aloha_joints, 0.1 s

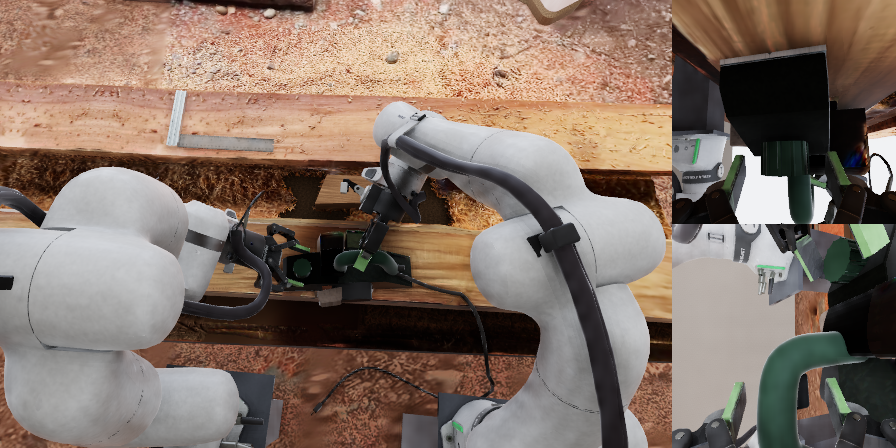R joints 17 31 4 -112 39 83 -74, 309 2 140, -86 37 -34, 38 4 -92, 67. L joints 7 5 -8 -160 -76 123 -16, 307 124 80, -6 -82 -57, 100 -7 0, 69. Camera 30 35 1112, 35 2 -94, 10 -100 1
[0.131, 0.088, -0.141, -2.789, -1.330, 2.152, -0.285, 0.80, 0.296, 0.550, 0.061, -1.955, 0.685, 1.451, -1.283, 0.79]

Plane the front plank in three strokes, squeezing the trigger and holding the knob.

[0.130, 0.079, -0.142, -2.792, -1.329, 2.152, -0.293, 0.32, 0.296, 0.550, 0.061, -1.955, 0.685, 1.451, -1.283, 0.31]
